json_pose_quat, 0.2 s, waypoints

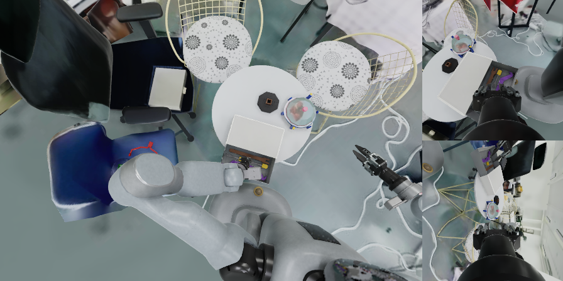R 416 -240 199, 62 60 -51, 37 34 86, 42. L 276 149 86, 25 -38 -89, -94 -31 -13, 30. Camera 221 327 1141, 12 2 -99, 20 -98 0
{"right": {"position": [0.416, -0.240, 0.199], "rotation": [0.193, 0.343, 0.797, 0.458], "gripper": 0.042}, "left": {"position": [0.276, 0.149, 0.086], "rotation": [0.080, 0.779, -0.582, 0.220], "gripper": 0.030}}

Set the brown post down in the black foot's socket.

{"right": {"rotation": [0.193, 0.344, 0.797, 0.458], "gripper": 0.043}, "left": {"position": [0.286, 0.137, 0.088], "rotation": [0.038, 0.740, -0.638, 0.212], "gripper": 0.029}}
